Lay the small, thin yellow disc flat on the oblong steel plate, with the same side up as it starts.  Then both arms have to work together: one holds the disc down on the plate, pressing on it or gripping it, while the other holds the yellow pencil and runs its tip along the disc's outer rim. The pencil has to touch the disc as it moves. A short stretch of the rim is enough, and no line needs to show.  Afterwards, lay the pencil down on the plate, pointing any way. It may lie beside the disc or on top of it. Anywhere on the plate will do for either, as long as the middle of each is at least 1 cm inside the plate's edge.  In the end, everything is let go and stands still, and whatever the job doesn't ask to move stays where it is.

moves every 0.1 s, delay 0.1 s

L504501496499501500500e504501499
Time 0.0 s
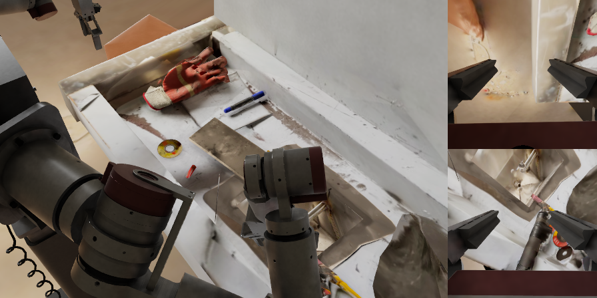C549 R532703353523595518595482474081e528659294 L390704541499600501558501418082e348657556

L516506483495502501500e515502496
L533510466492504501500e529503492
L546512450490507501500e543502486
L555512436489509502500e555500479
L559511426490510503500e563495471
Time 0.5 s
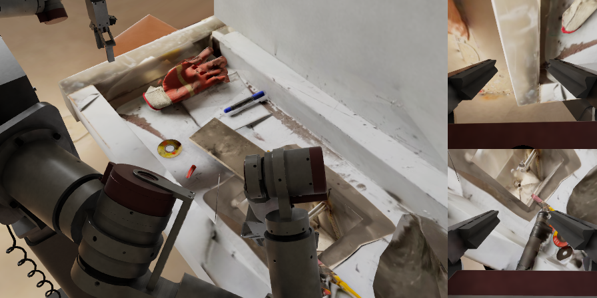C549 R532703353523596518595482474081e528659294 L408709521496599487551491414082e365657548

L560510419492510503500e566489463
L558509416495510503500e566483455
L555508420500510501500e562477449
L551507426504508499500e555473444
L546506435506507497500e546471441
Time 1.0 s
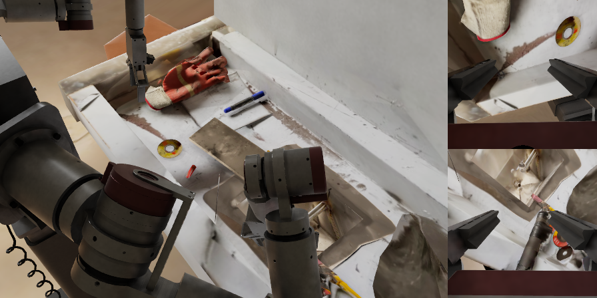C549 R532703353523596518595482474081e528659294 L438715479489598484536489407082e395648526

L542505445508506495500e535471442
L538503455509505493500e526473446
L533500466508503493500e517477454
L525499477506502494500e510484465
L515498487504502496500e505491479
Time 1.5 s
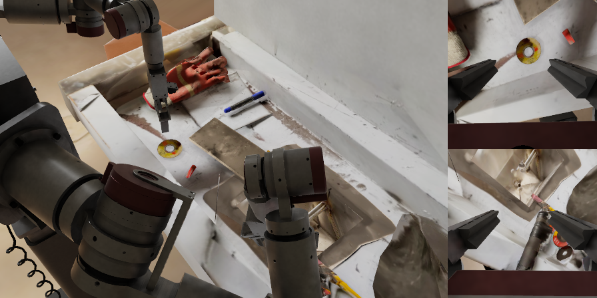C549 R532703353523596518595482474081e528659294 L455717459498600498529498404082e409637503

L506499495e502496491
hold
hold
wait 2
R501499505501501501500e500501502
R504497519505505502500e500505509
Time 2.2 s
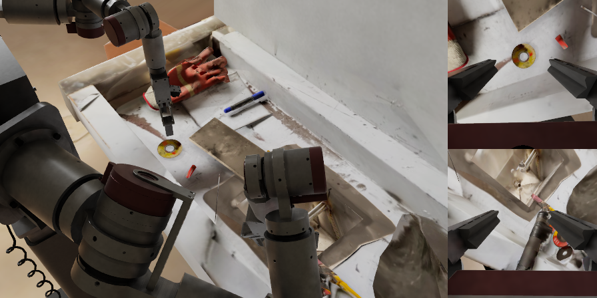C549 R532703354523596518595482474081e528660295 L458716457501600500528500404082e410635498

R509494537511510504500e500510518
R513492553515514508500e499514527
R516491564516517510500e499516537
R519491572517520512500e498516545
R521493577517522514500e495515551
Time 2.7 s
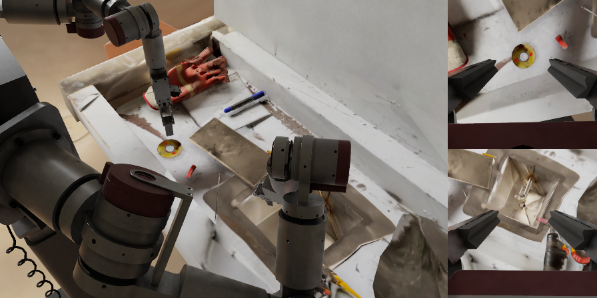C549 R539700378518592535586503448081e528665308 L458716457501600500528500404082e410635498

R520498578514523515500e492513557
R516505576510523515500e488509561
R510512573506521515500e484505563
R502518568502519514500e480501561
R494524562499517511500e477497559
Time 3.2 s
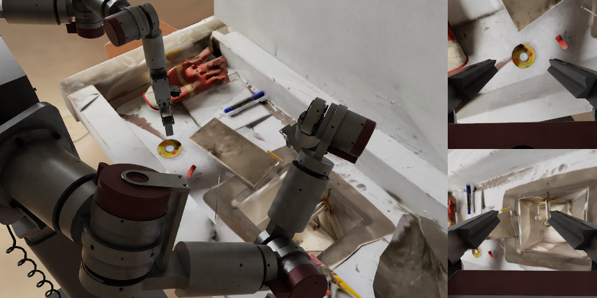C549 R548703417512589545550534420081e522670337 L458716457501600500528500404082e410635498

R487527555496514508500e474494554
R481528546493511506500e473491549
R478525537492508503500e474490543
R477522529493506501500e475491535
R480518521494504499500e479492527
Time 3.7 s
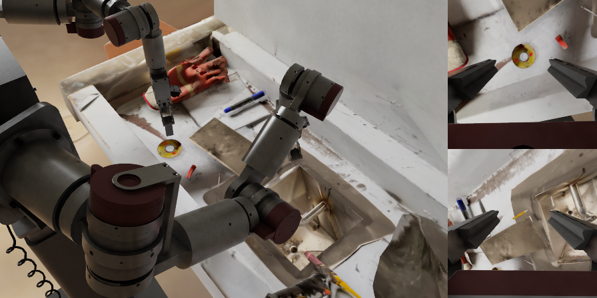C549 R541719442511594531523527407081e509667363 L458716457501600500528500404082e410635498

R484513514495502499500e484493520
R490506508497500499500e490494512
R496501504e496497505
hold
hold
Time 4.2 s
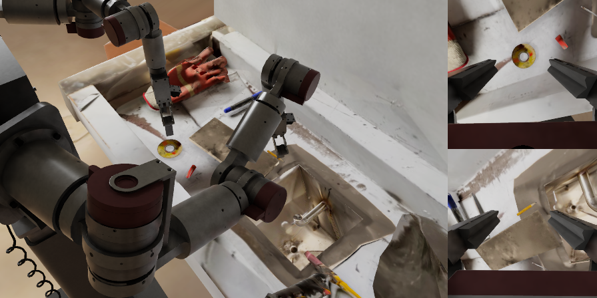C549 R536723446513596526522522405081e503664370 L458716457501600500528500404082e410635498

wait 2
R500502500499498500500 L499502499
R501503501498496499500 L499504499499501500500
R502506502498491497500 L500509499499504500500
R502509503497487497500 L499513499500506501500
R502509502496489498500 L498514498500505501500e500500499
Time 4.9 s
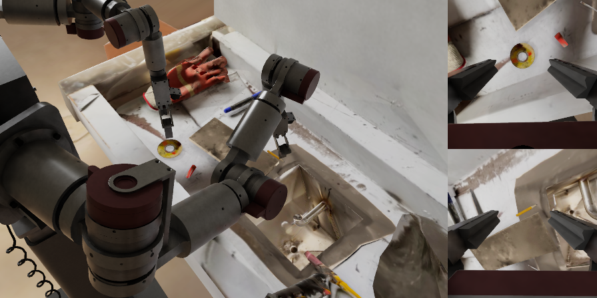C549 R537725446514596524533519407081e503664371 L458719456501600499524499403082e410636499

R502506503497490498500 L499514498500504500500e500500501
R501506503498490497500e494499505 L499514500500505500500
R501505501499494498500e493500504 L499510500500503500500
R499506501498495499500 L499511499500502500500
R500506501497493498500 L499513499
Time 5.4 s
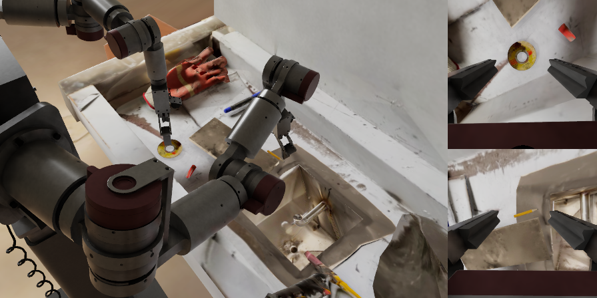C549 R538728447513597522549513414081e503662373 L457725456500600499516499401082e410637498

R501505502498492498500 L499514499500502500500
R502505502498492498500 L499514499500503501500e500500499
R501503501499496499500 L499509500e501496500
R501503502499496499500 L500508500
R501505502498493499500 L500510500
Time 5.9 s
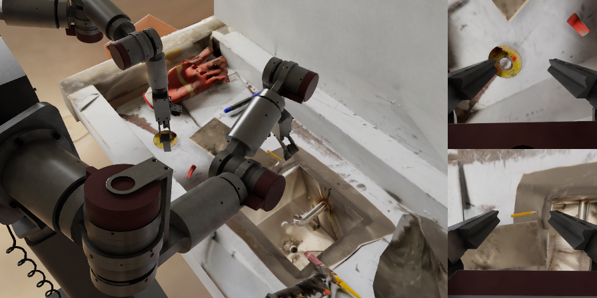C549 R539732447514597520560507421081e502661374 L457732456500600499513499401082e409639497

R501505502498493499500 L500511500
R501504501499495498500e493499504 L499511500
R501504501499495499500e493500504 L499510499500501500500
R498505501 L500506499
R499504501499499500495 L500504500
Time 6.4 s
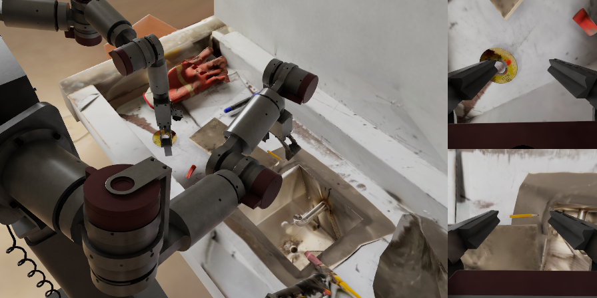C549 R539734448514597519568505427081e501660375 L457737455500600499512499401082e409641496

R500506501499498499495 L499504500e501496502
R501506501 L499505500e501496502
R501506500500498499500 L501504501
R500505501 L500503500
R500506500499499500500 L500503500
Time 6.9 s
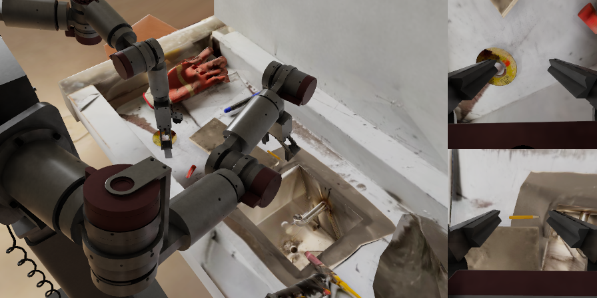C549 R540736449514597519571503429078e501659376 L457739455500600499512499401082e409641496

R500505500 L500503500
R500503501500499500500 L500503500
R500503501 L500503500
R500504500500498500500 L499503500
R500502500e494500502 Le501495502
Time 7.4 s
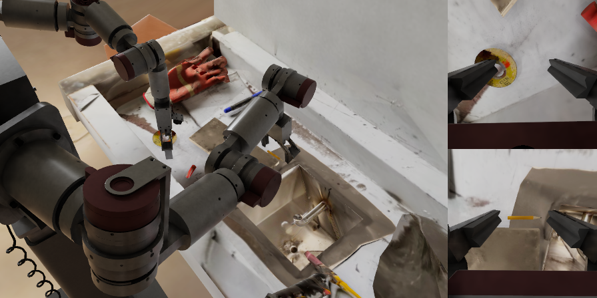C549 R540739449514597518573503431078e500659376 L457741455500600499512499401082e409641496

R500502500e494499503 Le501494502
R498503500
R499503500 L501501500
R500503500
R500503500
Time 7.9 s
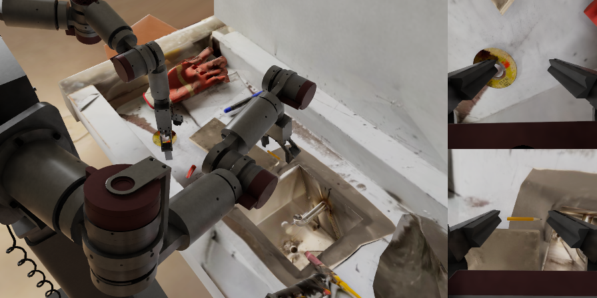C549 R540739449514597519573503431078e499659376 L457741455500600499512499401082e409641496

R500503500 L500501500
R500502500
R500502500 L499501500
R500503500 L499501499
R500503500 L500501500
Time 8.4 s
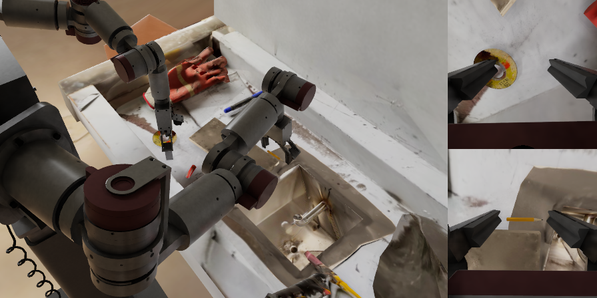C549 R540741449514597519573503431078e499659376 L457741456500600499512499401082e409640496

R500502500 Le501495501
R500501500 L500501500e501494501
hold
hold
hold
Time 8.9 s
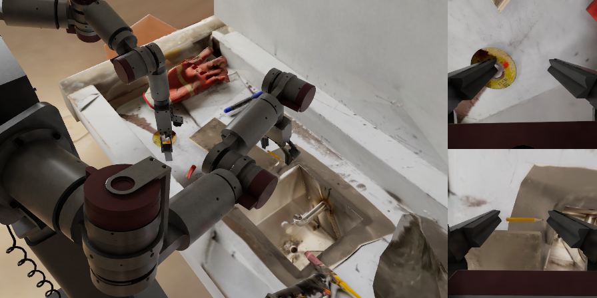C549 R540741449514597519573503432078e499659376 L457742455500600499512499401082e409639496

hold
L498499505500503500500
L496497509500505500500
L496497510500505500500
L498498507500503500500
L499499507500503500500
L498500507500504500500
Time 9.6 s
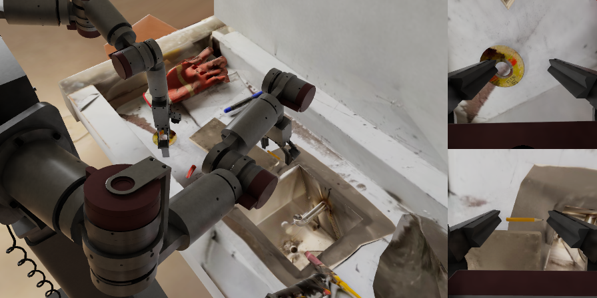C549 R540741449514597519573503432078e499659376 L455742459499600499503499400082e409639501

L497500508500504500500
L497500507500504500500
L498500507500503500500
L498500506500503500500
L498500505500503500500
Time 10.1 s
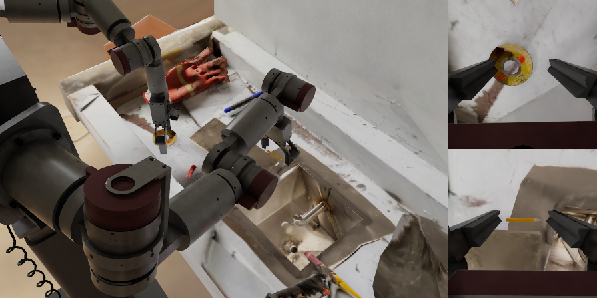C549 R540741449514597519573503432078e499659376 L453741462499600499497499400082e408639504

L499500504500503500500
L499500504
L499500502
L499501502500501500500
L499501503
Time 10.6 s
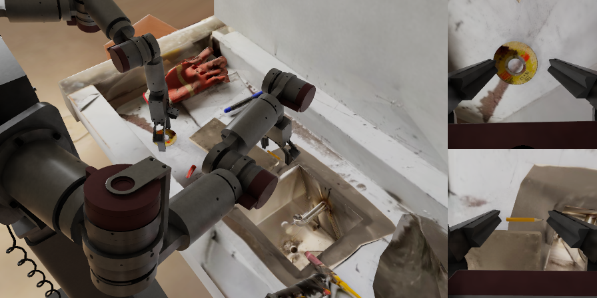C549 R540741449514597519573503432078e499659376 L453741464499600500493499400082e408639506

L499501503
L499501503500501500500
L499501502
L499501502
L499501502
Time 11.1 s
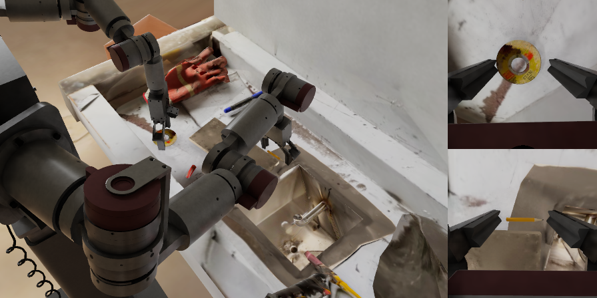C549 R540741449514597519573503432078e499659376 L452742466499600500492500400082e407639508

L499501502500501500500
L499501502
L499501502
L499501502500501500500
L499501502
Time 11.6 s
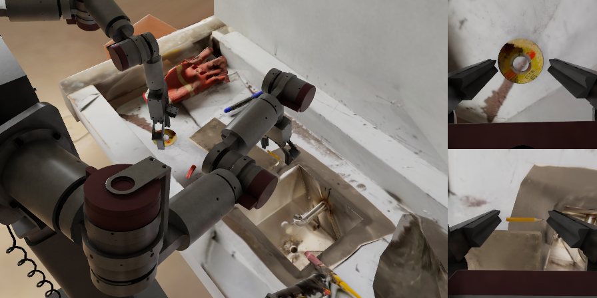C549 R540741449514597519573503432078e499659376 L452742467499600499490499400082e407639509

L499501502
L500501502
hold
Le501495501
Le501495501
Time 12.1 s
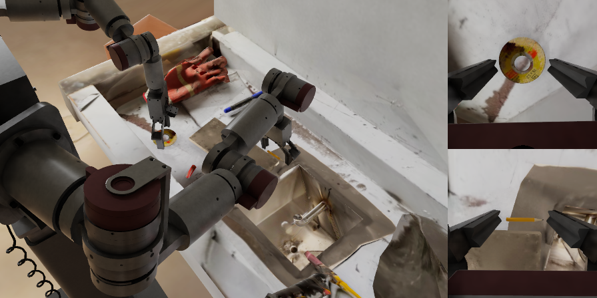C549 R540741449514597519573503432078e499659376 L452743467499600499490499401082e407639509

hold
hold
hold
L499501500
L499502500
L499502500
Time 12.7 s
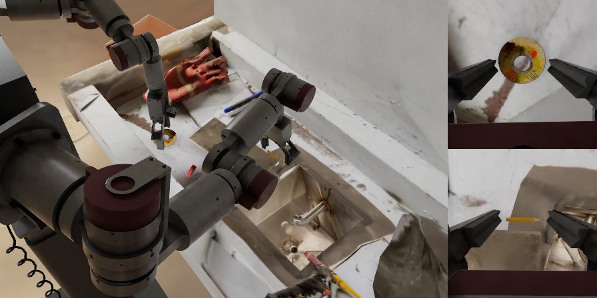C549 R540741449514597519573503432078e499659376 L452743467499600499490499401082e407638509

L499502500
hold
L500501500
L500502500
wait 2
L500501500
L500502500
hold
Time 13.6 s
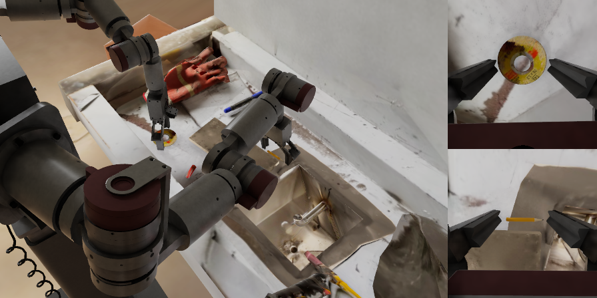C549 R540741449514597519573503432078e499659376 L452744467499600499490499401082e407639509

hold
L500501500
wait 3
L500499500
L499498500
hold
L500500500
L501501500
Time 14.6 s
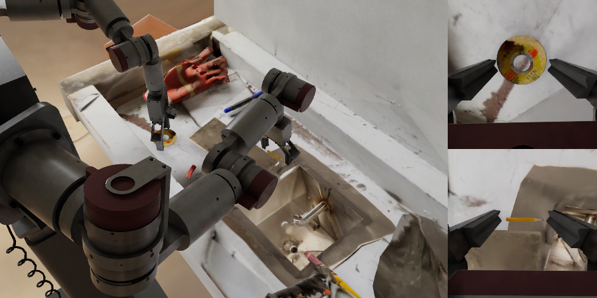C549 R540741449514597519573503432078e499659376 L451744467499600499490499401082e407639509

hold
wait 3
R500501500 L500500500
R500502499
R500502498 L500501500
R500502498
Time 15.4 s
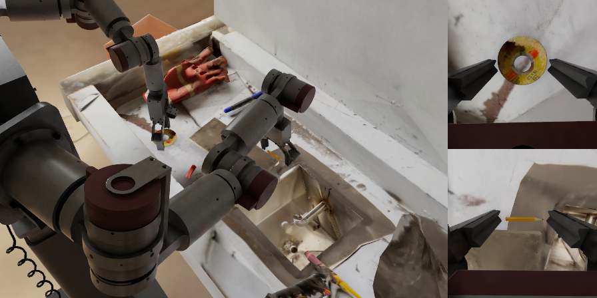C549 R540742449514597519573503431078e499659376 L452744467499600499490499400082e407639509

R500502499
R500502499
R500502499 L499501500
hold
hold
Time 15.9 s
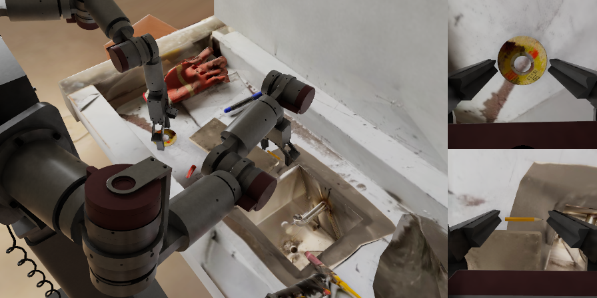C549 R540742449514597519573503431078e499660376 L452744467500600499490499400083e407639509

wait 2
R500500500500500500495
R499499499500500500495
R499499499499500500495
R500500499499500500495
R500499500500500500495
R500499500500500500495
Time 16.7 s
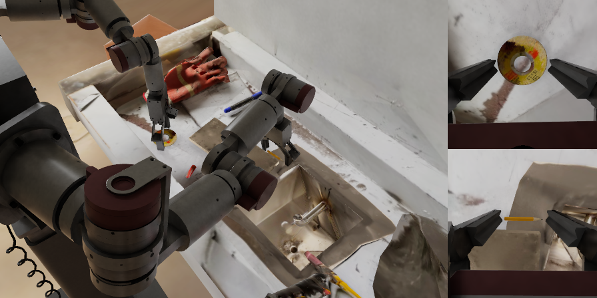C549 R540742448514597518573502432075e499660376 L452744467500600499490499400083e407639509

R499499500500500500508
hold
hold
R500501500
hold
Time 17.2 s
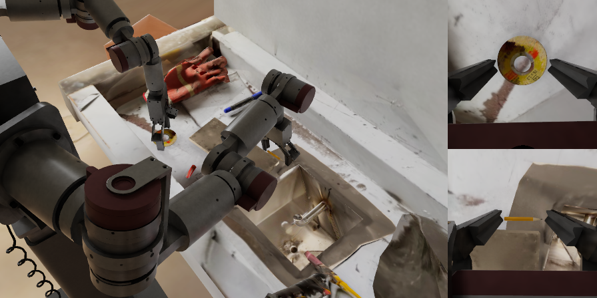C549 R540742448515597518573502432073e499660376 L452744467500600499490499400083e407639509

hold
hold
R500502500
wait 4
R500500499
R500499499
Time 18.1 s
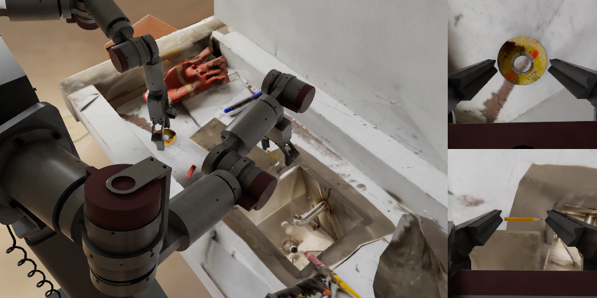C549 R540742449515597518573502431074e499660376 L452744467500600499490499400083e407639509

hold
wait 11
R500499500500500500506
hold
R500499500
R500498500
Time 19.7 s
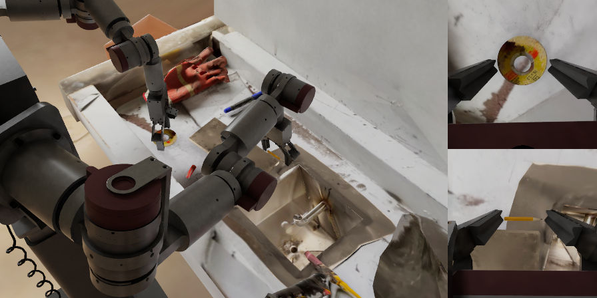C549 R540742448515597518573502432073e499660376 L452744467500600499490499400083e407639509

hold
R500500500500500500506
hold
R500501500
R500501500500500500506
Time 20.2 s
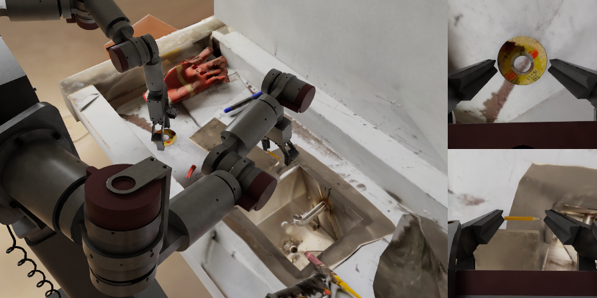C549 R540741448515597518573502432070e499660376 L452744467500600499490499400083e407639509

hold
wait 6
R500499500
R500498499
hold
hold
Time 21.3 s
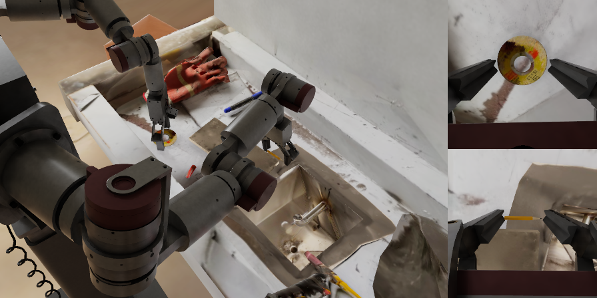C549 R540741448515597518573502432068e499660376 L452744467500600499490499400083e407639509

R500500500500500500506
hold
hold
hold
hold
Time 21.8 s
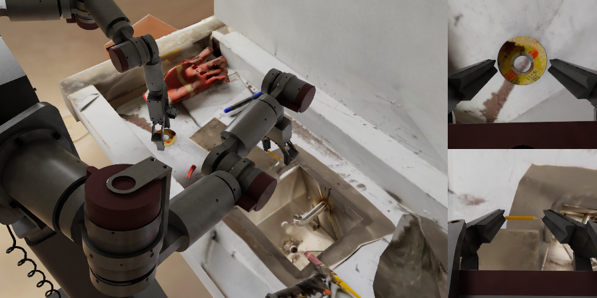C549 R540741448515597518573502432066e499660376 L452744467500600499490499400083e407639509

hold
L500500500501500500500
L500500500501500500487
R500499501 L499500500501500500487
L500500500500500500489
L500499500500500500492
R500499500 L499499500500500500493
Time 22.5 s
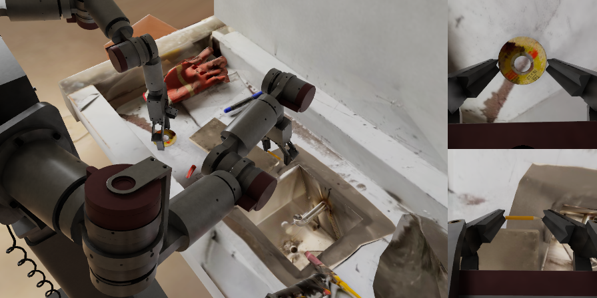C549 R540741448514597518573502432065e499660376 L452743467500600500490500401077e407638509

R500499499 L499499501500499500493
R500496500 L500499501500500494504
R499494500500500500506 L501499500499500488500
R500491500 L501499501499501486500
R500489499 L501499503499501486500
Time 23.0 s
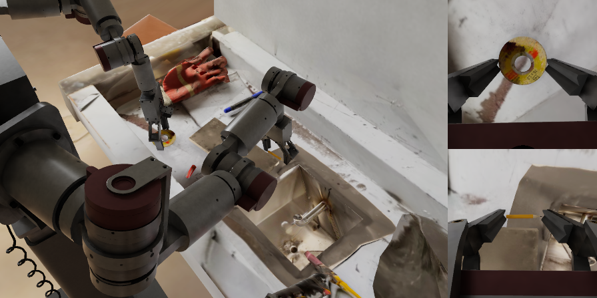C549 R540739448514597518573502432063e499660376 L452743466511599499491500400076e405639516

R499488499500500500506e494498503 L502499503499501487500
R499488499e494498504 L501499502499501487500
R494490497500505501500 L501496501500501493500
R491493493499509502506 L502493502
R490495492499508502500 L504491500
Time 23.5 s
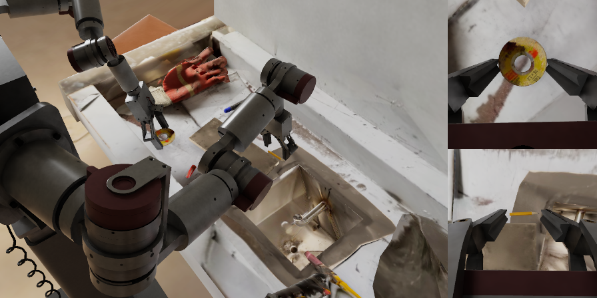C549 R538733446514598517568503427058e497660377 L452742467530596498490501401076e399641525

R494496495499505501500 L503494500
R495498496499505501500 L505495500
R494496495500506502500 L507494500
R493496495500506502500 L507493499499501499500
R494498495499506501500 L507493499
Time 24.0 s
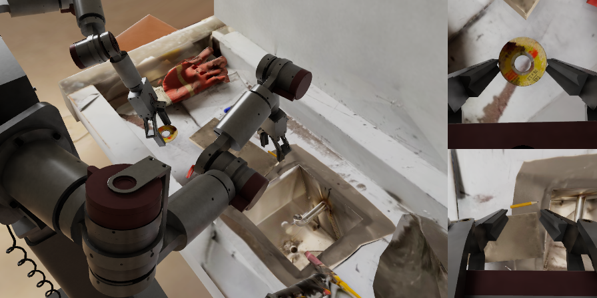C549 R535731444513598514560504420057e495660377 L455739467530595497489501401076e400639525

R494498495499504501500 L506494500
R495498496499504501500 L505495500
R497499498 L503497500
R498499499500501501500 L503497500
R498499498500502501500 L504497500
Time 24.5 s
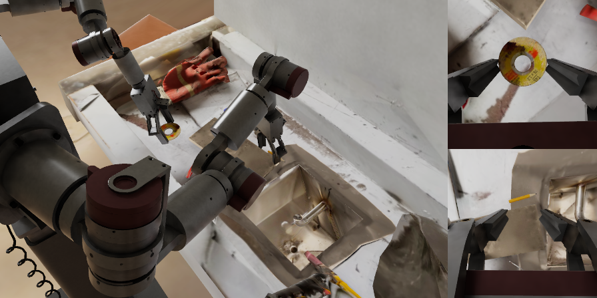C549 R532730442512599512554504416057e494661378 L457736467530595497489500401076e401638525

R498499498 L505497500500501500500
R498499499500501500500 L504497499
R499499499500502500500 L503497499
R499499499 L503497500
R498499498500501500500 L503497500
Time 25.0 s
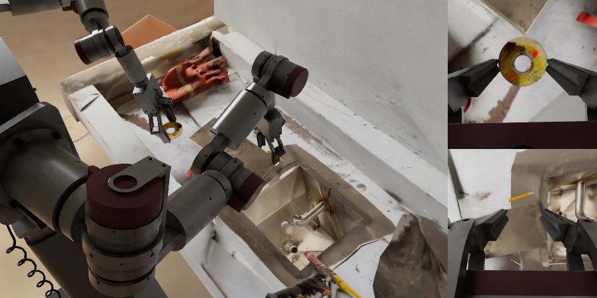C549 R532729441512599512551504414057e493661378 L459735467530595497488500401076e401636524

R498500498 L503498500
R499500499499501501500 L502498500
L502498500
R500498500 L502498500500501500500
R499499499500501500500 L502499499
